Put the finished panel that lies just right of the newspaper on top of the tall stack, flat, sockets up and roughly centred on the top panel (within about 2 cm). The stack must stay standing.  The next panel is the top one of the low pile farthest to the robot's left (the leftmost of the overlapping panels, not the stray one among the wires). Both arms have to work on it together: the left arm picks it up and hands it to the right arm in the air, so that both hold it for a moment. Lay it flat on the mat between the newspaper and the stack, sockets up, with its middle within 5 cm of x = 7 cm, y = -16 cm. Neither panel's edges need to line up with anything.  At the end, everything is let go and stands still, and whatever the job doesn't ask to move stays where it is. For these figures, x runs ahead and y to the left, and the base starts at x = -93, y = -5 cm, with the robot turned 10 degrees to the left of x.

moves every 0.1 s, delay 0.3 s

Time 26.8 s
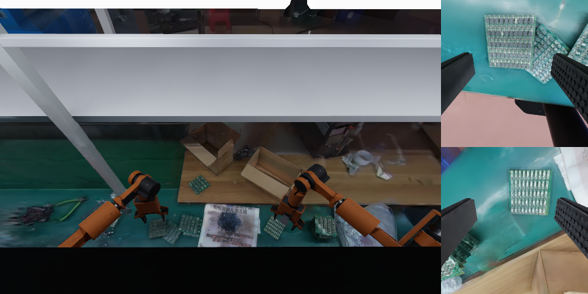C552 R569734326506600495419507559073e619638277 L427741329498599489599504515073e401644268 E500552

R494511506499500499500e482504501 L501508501498500500500
R494512506 L501508501
R495508504 L500505500499500501500
R497508503 L500504500
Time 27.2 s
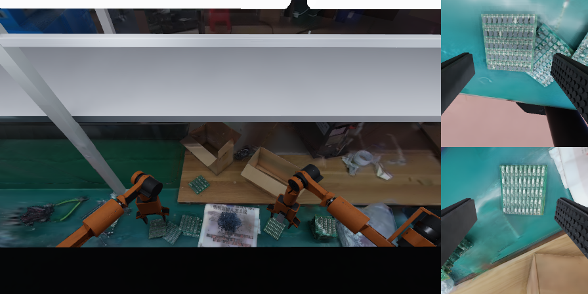C552 R567739329507600495419509559073e614639278 L427744330497599487599504514073e402643270 E500552

R498512503 L499506500
R497513503 L499506500
R497511503 L499506501
R498510503 L499506501
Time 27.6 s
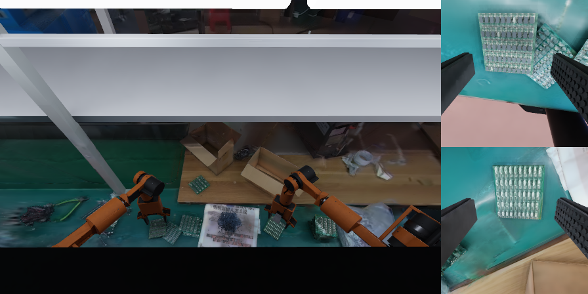C552 R566743330507600494420509559073e609639279 L427747329497599486599505514073e403643272 E500552

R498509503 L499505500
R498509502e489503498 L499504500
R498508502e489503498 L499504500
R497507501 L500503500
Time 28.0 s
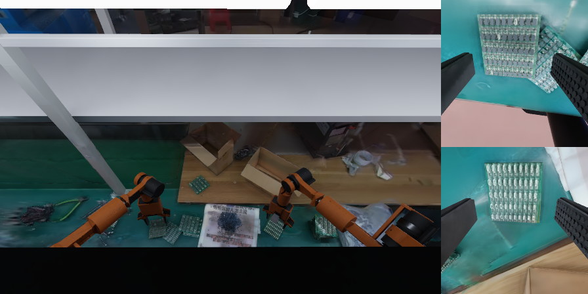C552 R565748331507600494420509559073e606640280 L427749330497599486599505514073e404642273 E500552

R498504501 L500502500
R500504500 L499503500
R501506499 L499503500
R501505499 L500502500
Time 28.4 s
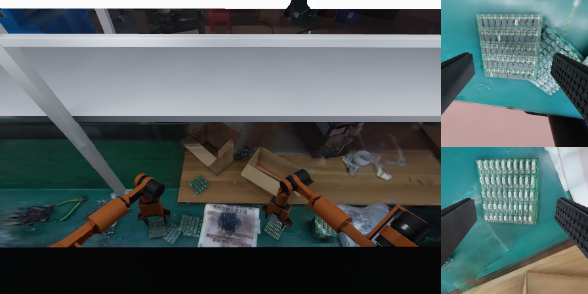C552 R564751332507600494420509559073e603640280 L427750330497599486599505514073e404642273 E500552

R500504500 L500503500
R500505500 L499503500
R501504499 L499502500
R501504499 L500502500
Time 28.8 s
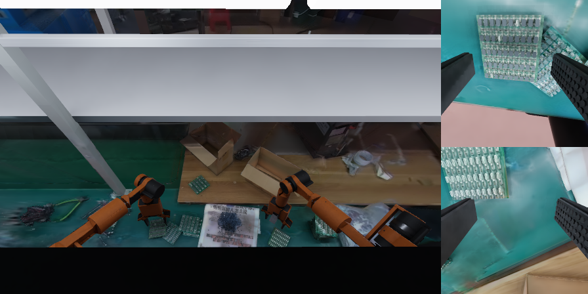C552 R565752332507600495420509559073e602640280 L426751330497599486599505514073e404642273 E500552

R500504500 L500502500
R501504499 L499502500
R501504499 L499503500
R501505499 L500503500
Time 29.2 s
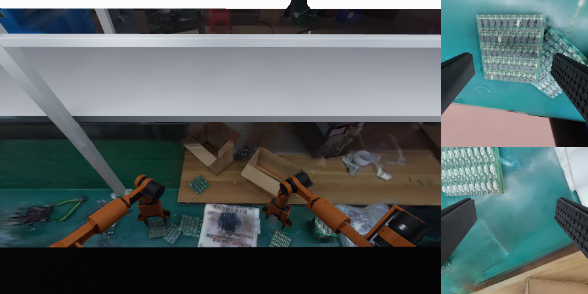C552 R565754332508600495420509559073e601640280 L426752329497599486599505514073e404642274 E500552

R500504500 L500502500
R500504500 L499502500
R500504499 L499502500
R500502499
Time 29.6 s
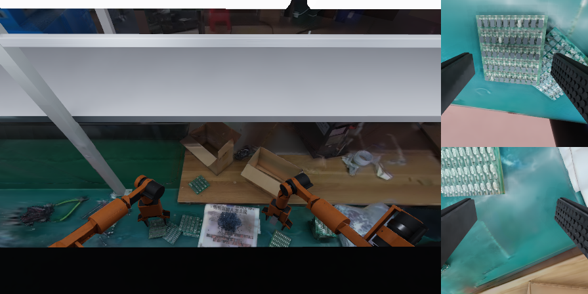C552 R566756332508600495420509559073e601640280 L426753329497599486599505514073e404642274 E500552

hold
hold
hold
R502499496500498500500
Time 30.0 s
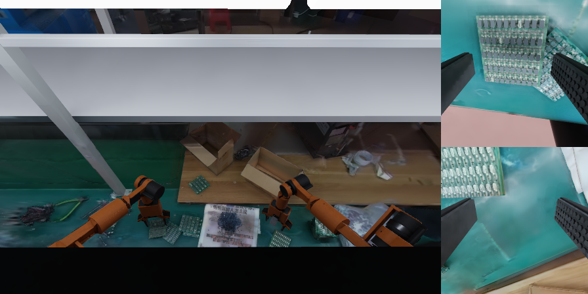C552 R566757332508600495420509559073e601641279 L426754329497599486599505514073e404642274 E500552

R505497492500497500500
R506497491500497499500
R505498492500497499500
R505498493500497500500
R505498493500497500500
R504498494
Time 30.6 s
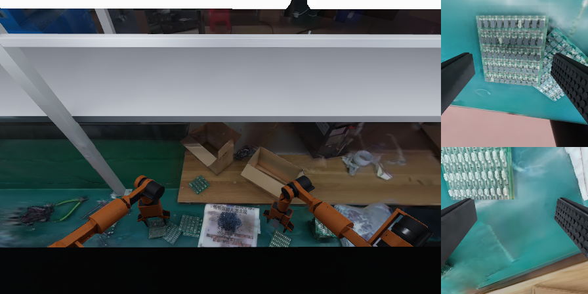C552 R567756328508600495417510556073e604641277 L426754329497599486599505514073e404642274 E500552

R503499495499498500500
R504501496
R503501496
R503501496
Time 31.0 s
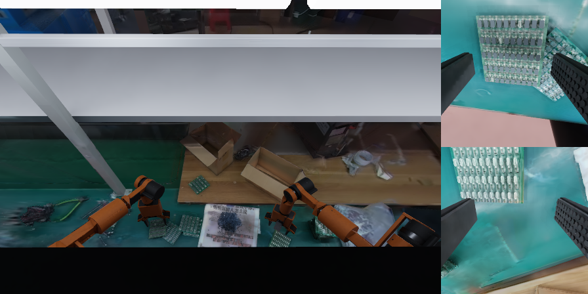C552 R569755326508600495415510552073e607642275 L426754329497599486599505514073e404642274 E500552

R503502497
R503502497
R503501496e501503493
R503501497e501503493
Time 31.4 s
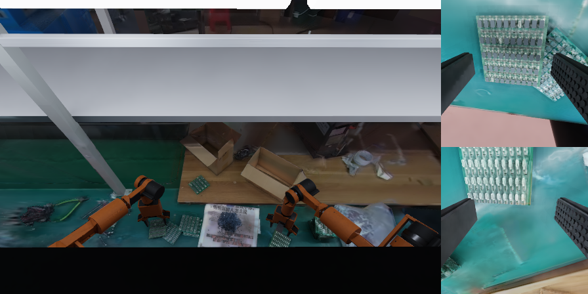C552 R570755324509599495415510551073e608642274 L426754330497599486599505514073e404642274 E500552

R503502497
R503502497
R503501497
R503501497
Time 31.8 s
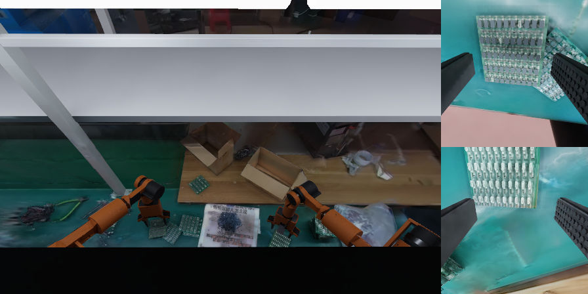C552 R572755323509599494415510551073e609643272 L426754330497599486599505514073e404642274 E500552

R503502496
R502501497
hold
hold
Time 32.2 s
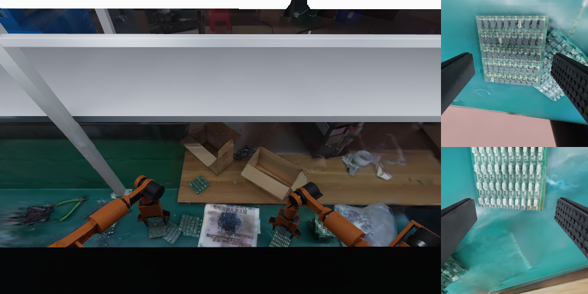C552 R573756321509599494415510551073e610643271 L426754330497599486599505514073e404642274 E500552

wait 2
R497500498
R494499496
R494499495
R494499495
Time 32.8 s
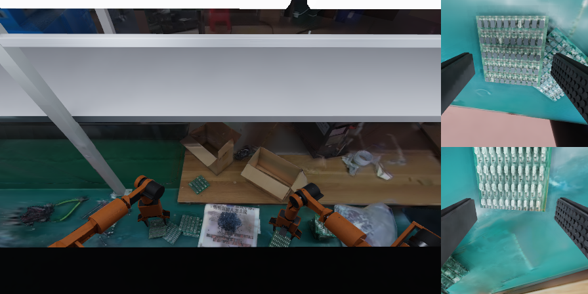C552 R573756321509599494415510551073e611643270 L426754330497599486599505514073e404642274 E500552

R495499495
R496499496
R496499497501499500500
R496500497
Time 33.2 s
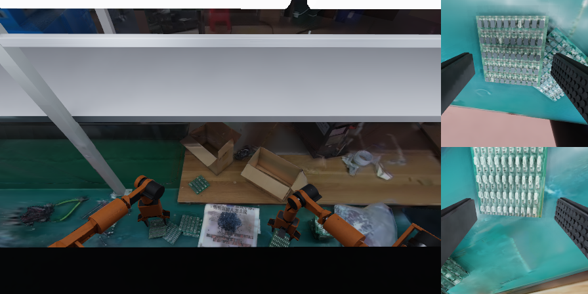C552 R571755319509599494415510551073e610644269 L426754330497599486599505514073e404642274 E500552

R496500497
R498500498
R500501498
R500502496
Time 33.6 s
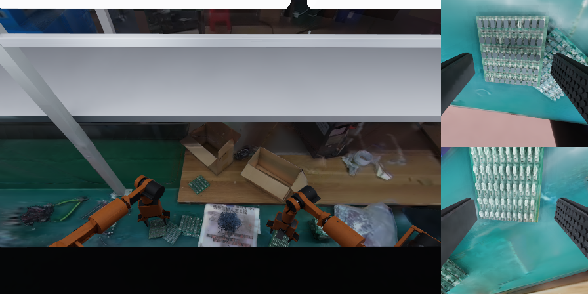C552 R569755317509600495414510551073e610644268 L426754330497599486599505514073e404642274 E500552

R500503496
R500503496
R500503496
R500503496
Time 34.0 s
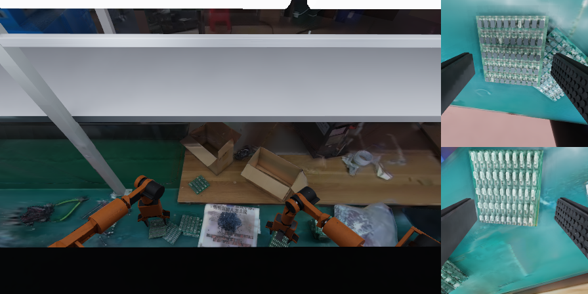C552 R569755316508600495414510551073e610644267 L426754330497599486599505514073e404642274 E500552

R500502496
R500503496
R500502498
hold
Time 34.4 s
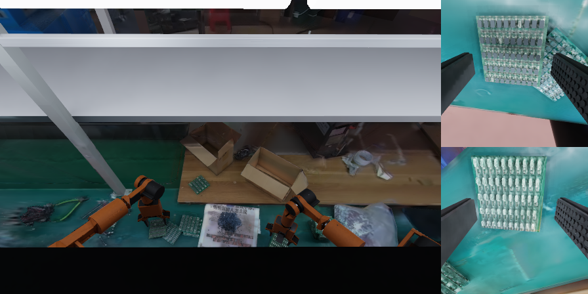C552 R569756314509600495414510551073e610645266 L426754330497599486599505514073e404642274 E500552

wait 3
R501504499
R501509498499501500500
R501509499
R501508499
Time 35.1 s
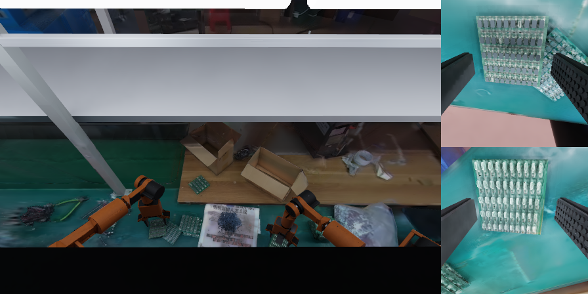C552 R569757314508600495414510551073e610645265 L426754330497599486599505514073e404642274 E500552

R501508499500501501500
R501505499
R501504500
R501506500
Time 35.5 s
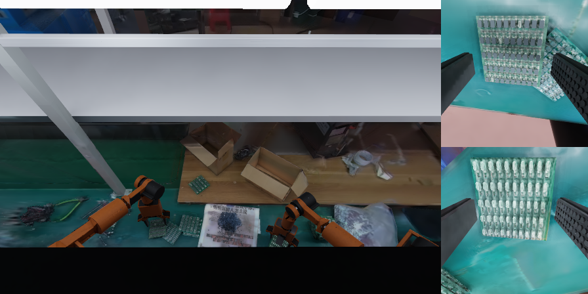C552 R570760313508600495415510552073e609645265 L426754330497599486599505514073e404642274 E500552

R501505500
R499504499
R500504499
R502502499
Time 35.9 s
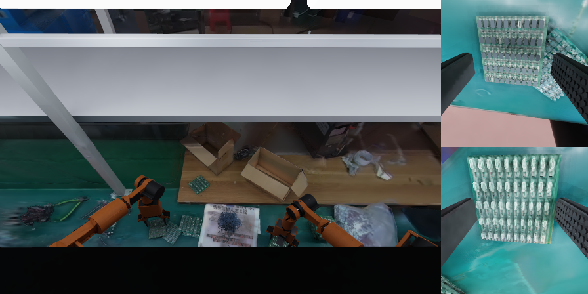C552 R570762313508600495415510552073e609645265 L426754330497599486599505514073e404642274 E500552

R503500498
R503500498
R503501498
R503501498
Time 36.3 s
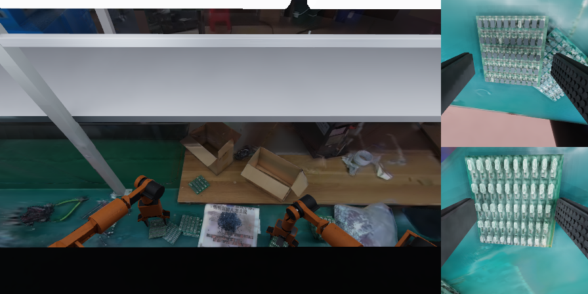C552 R571763313508600495415510552073e609645265 L426754330497599486599505514073e404642274 E500552

R503500498
R503500498
R503501498
R502502499501500502500
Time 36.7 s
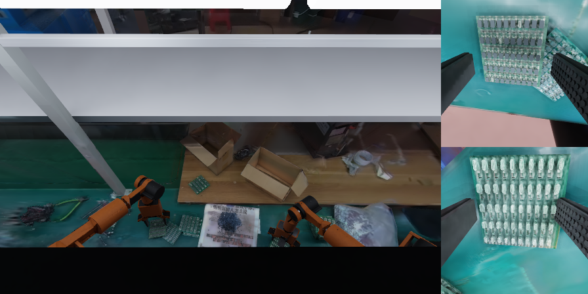C552 R572764312508600494415510552073e610645264 L426754330497599486599505514073e404642274 E500552

R500502500503500505500
R500502500504500506500
R501503500504500506500
R501502500502500503493
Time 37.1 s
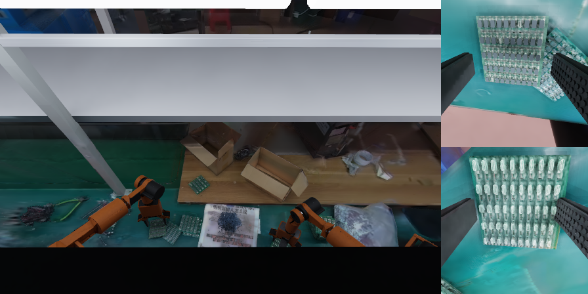C552 R573764311506600496415507552073e612645262 L426754330497599486599505514073e404642274 E500552

R501501499500500500493
R500500500500500500486
R499500500500500500487
R500500500500500500493
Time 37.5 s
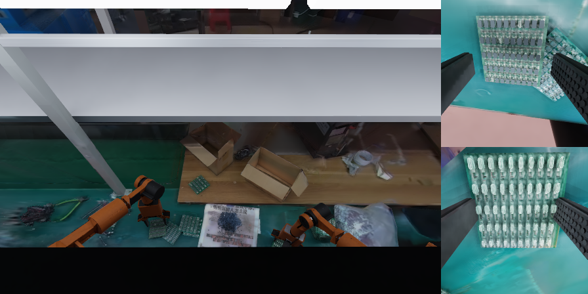C552 R573765311499600500415500553071e617645258 L426754330497599486599505514073e404642274 E500552

R500500501500500500493
R499500500500500500493
hold
R501491500500500500488
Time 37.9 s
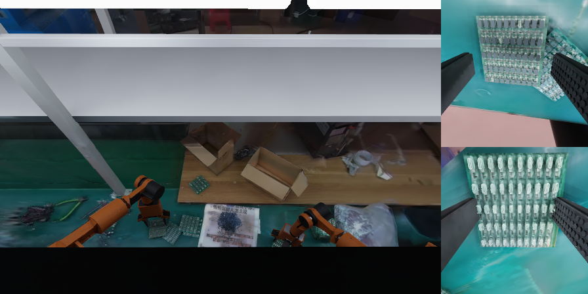C552 R573764311499600500415500553069e617645258 L426754330497599486599505514073e404642274 E500552

R502481501
R510473502
R515468504
R521463506
R524458508
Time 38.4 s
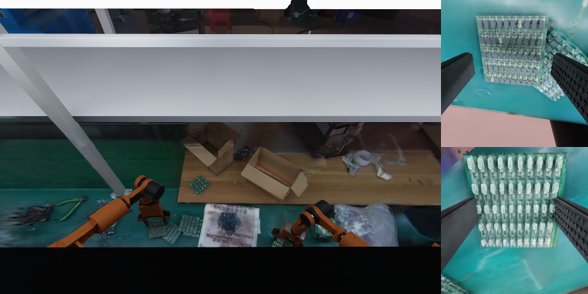C552 R574759312499600500415499552069e620644258 L426754330497599486599505514073e404642274 E500552

R529460509
R531463510
R525479507
R516494505
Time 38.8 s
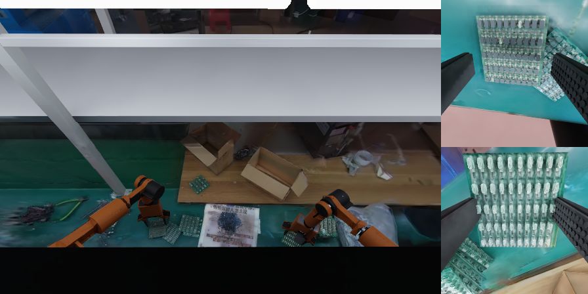C552 R583742314499600500415499552069e631641257 L426754330497599486599505514073e404642274 E500552

R513499504
R512499504
R514499504
R513499504
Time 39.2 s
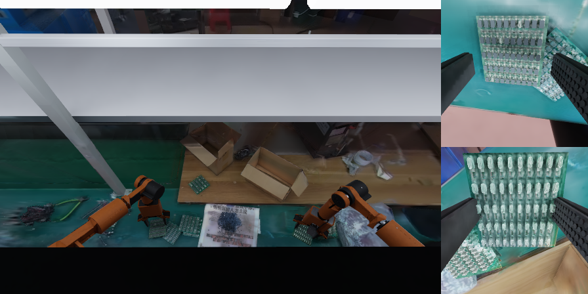C552 R591734317499600500415499552069e639637257 L426754330497599486599505514073e404642274 E500552

R513498504
R509499503
R509500503
R511500504
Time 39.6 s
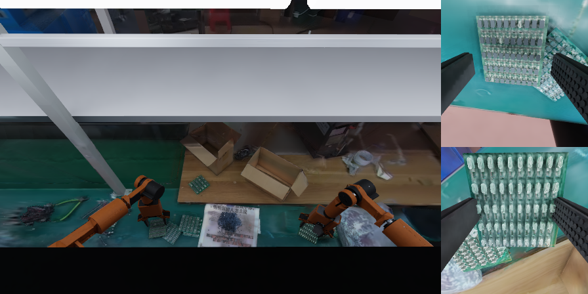C552 R597734319499600500415499552069e641635257 L426754330497599486599505514073e404642274 E500552

R513500504
R513500504
R513500504
R513501504
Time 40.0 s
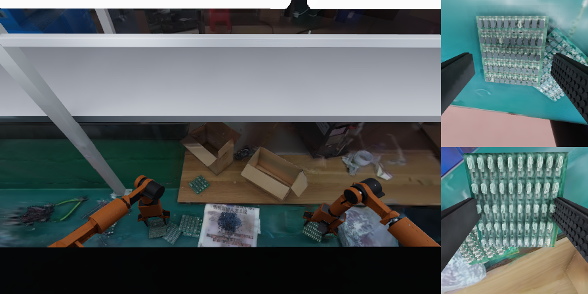C552 R602733320499600500415499552069e643634257 L426754330497599486599505514073e404642274 E500552

R513501504
R509500503
R510500503
R512500504
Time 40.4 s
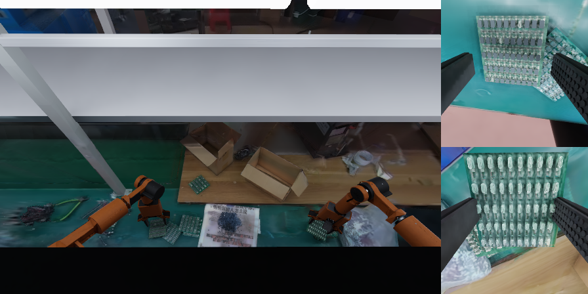C552 R607733322499600500415499552069e646633257 L426754330497599486599505514073e404642274 E500552

R513501504
R513501504
R513501504
R512500505
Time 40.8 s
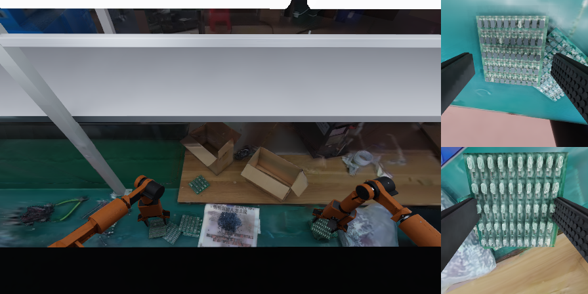C552 R612733323499600500415499552069e647631257 L426754330497599486599505514073e404642274 E500552

R511503504
R511507504
R510508503
R505509501
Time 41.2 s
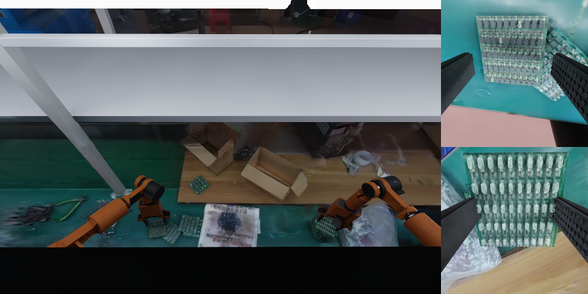C552 R618734325499600500415499552069e649630258 L426754330497599486599505514073e404642274 E500552

R501510501
R500509500
R500507500
R499504500500500500514
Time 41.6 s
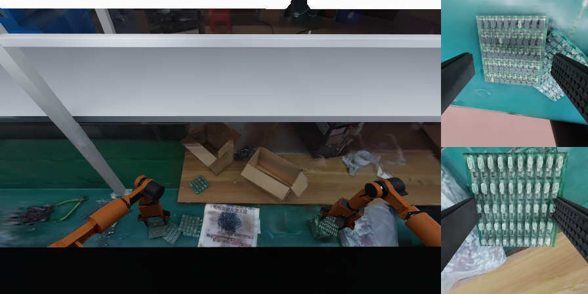C552 R622737327499600500415499553069e649630258 L426754330497599486599505514073e404642274 E500552

hold
hold
hold
hold
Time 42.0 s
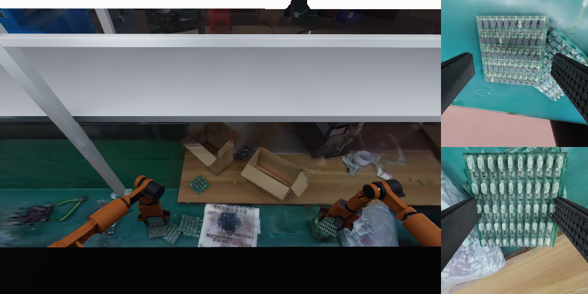C552 R621739327499600500415499553070e648631258 L426754330497599486599505514073e404642274 E500552

hold
R500495500
R500490500
R500479500
R500469500
R502481500
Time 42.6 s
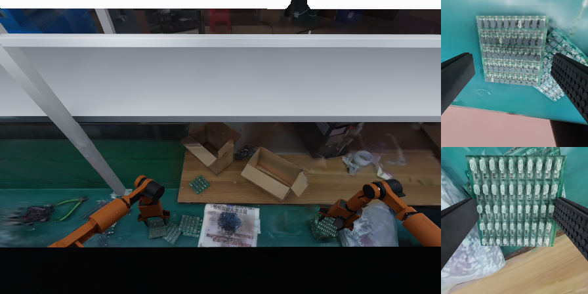C552 R621738326499600500415500552071e648630258 L426754330497599486599505514073e404642274 E500552

R502496500
hold
hold
hold
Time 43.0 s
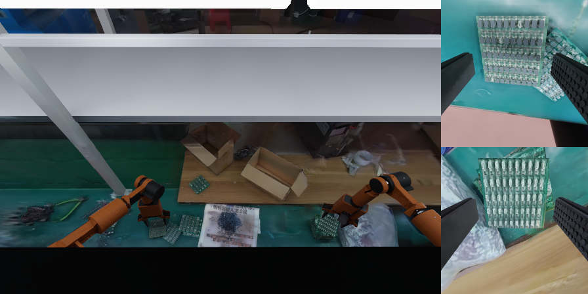C552 R621729327499600500415499552071e651628258 L426754330497599486599505514073e404642274 E500552

L500505500501500499500
L501509499501500498500
L501509499501499498500
L501509499502499498500
L500508498
L500505498
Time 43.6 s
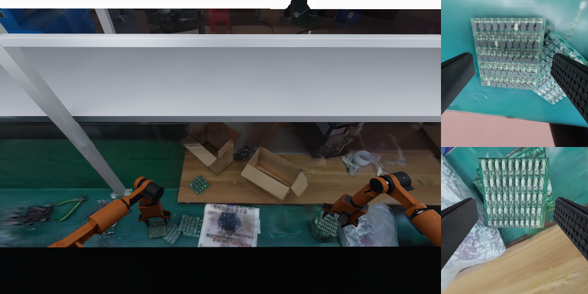C552 R621729327499600500415499552071e651628258 L427755330499599487599503514073e404642274 E500552

L500505500
L500506500
L500504500
L500504500
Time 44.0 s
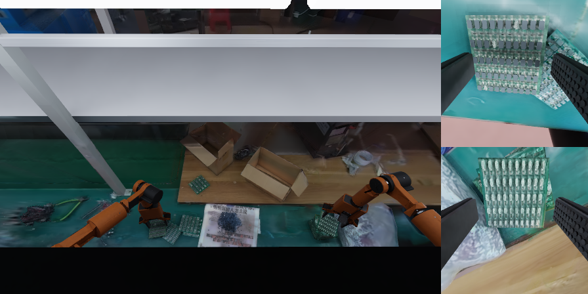C552 R621729327499600500415499552071e651628258 L426759329500599488599502515073e404642273 E500552

L500505499
L500505500
L499503500
L497501500500500499500
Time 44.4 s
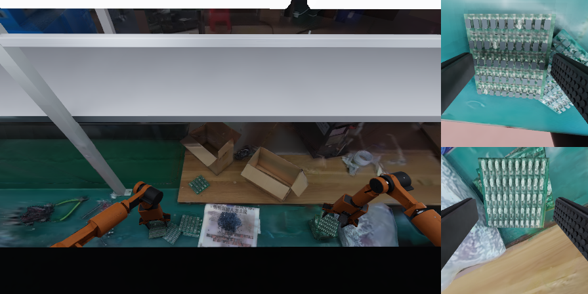C552 R621729327499600500415499552071e651628258 L426761329500599488599502515073e404642273 E500552

L497502499
L497502499
L497501500501500498500
L496501499
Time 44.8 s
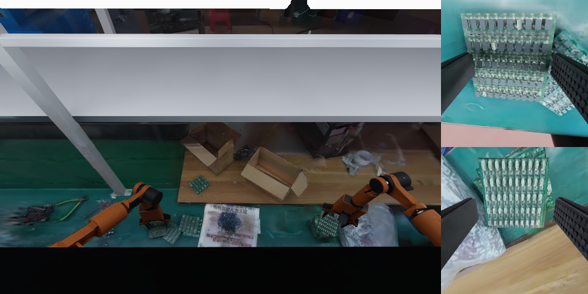C552 R621729327499600500415499552071e651628258 L426761329501599488599501515073e404642273 E500552

L496501498500499499500
L498502499500499496500
L499503500501499494500
L498503500501499494500
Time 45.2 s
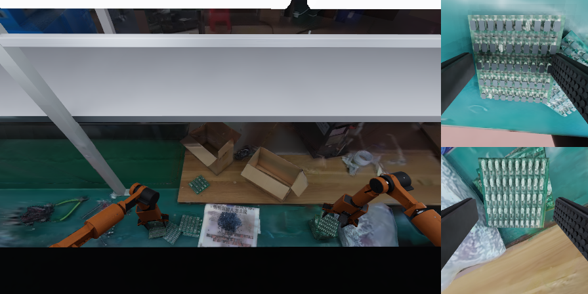C552 R621729327499600500415499552071e651628258 L424762329503599489599499515073e402642272 E500552

L498502499501499494500
L499501499500499496493
L499501499500500499493
L500500500500500500486
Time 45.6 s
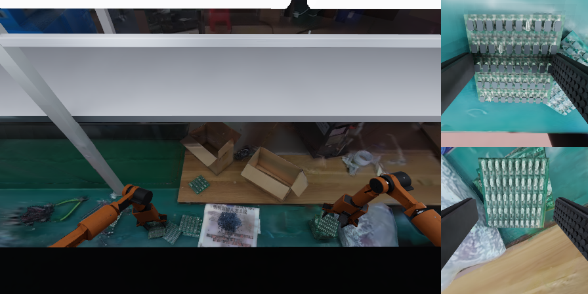C552 R621729327499600500415499552071e651628258 L424763329511599491598490516073e399643271 E500552

L500500500500500500487
L500500501500500500493
L500500500500500500493
L500500500500500500493
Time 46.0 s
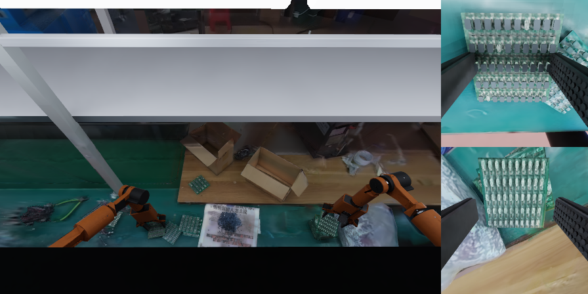C552 R621729327499600500415499552071e651628258 L424763329514599491598488516070e397643270 E500552

hold
hold
R494500499501500502465 L500497500
R488500497503501503465 L500494500
R487500496503501503475 L500493501
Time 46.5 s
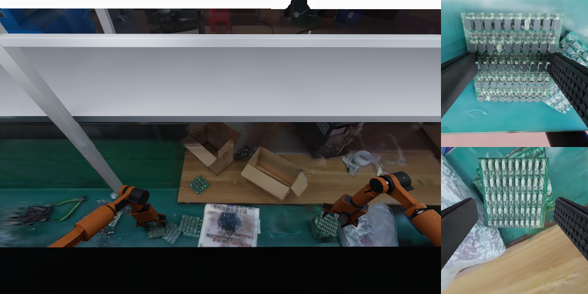C552 R621729327499600500415499552071e651628257 L424763329514599491598488516070e397643270 E500552

R487500496503501504494 L499494500
R487500496503501504500 L499495500
R487500496503500504500 L502494500
R487499496503501504500 L504493500
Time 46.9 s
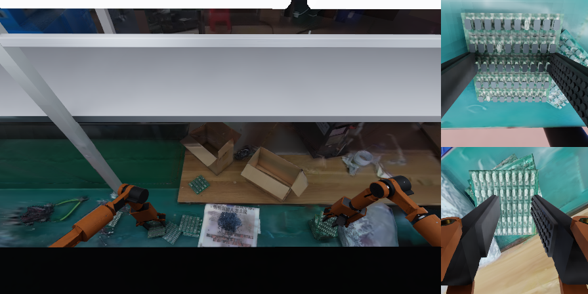C552 R617729326495600504416494553033e652628254 L424760329514599491598487516070e397643269 E500552

R487499496503501503500 L504493499
R487500496503501503500 L504493499
R487500496503501504500 L505493500
R487500496503500504500 L505493500
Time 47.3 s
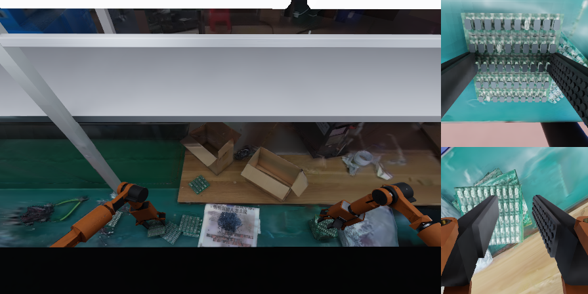C552 R611729324489599509417486554035e653629250 L425757329514599491598487517070e396643268 E500552

R490500496502500503500 L504495499
R489500496502501503500 L505494499500499500490
R487500497503501504500 L507492499499498500490
R487500496503501504500 L508491499499497500490
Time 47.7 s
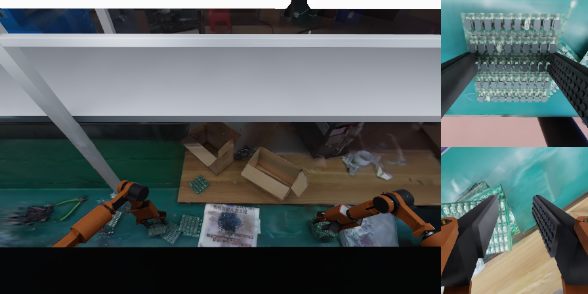C552 R605728323484598513418479554035e653629245 L426754329514599491598488517070e396644267 E500552

R487500496503501503500 L508491500
R486500496503501503500 L508491500499498500490
R486499496503501504500 L508491499499497501490
R489500496503501504500 L508492500
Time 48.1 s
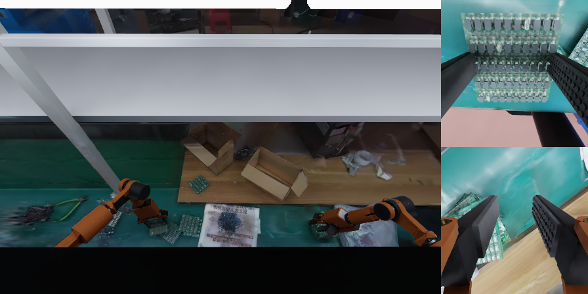C552 R600728321479596518421473554035e654629241 L429750329514599490597488520070e397644266 E500552

R489500496503501503500 L509493499499499500490
R487500496503500503500 L510493499499498500490
R486499497503500504500 L511493500499497500490
R487499496503501504500 L511493499499497500490
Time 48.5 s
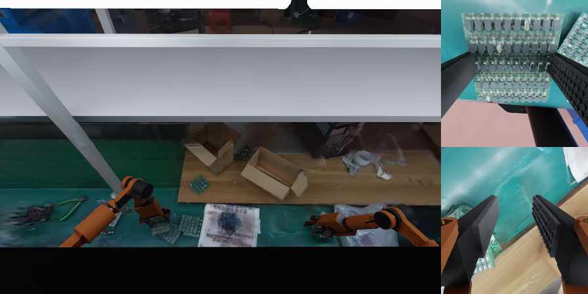C552 R595727320474594523423466554035e654629236 L433746328514598490597489523070e399645265 E500552

R487500496503501504500 L511493499499498500490
R486500495503501504500 L511493499499498500490
R488500496503501503500 L510493499
R488500497503501503500 L511495499499498500490
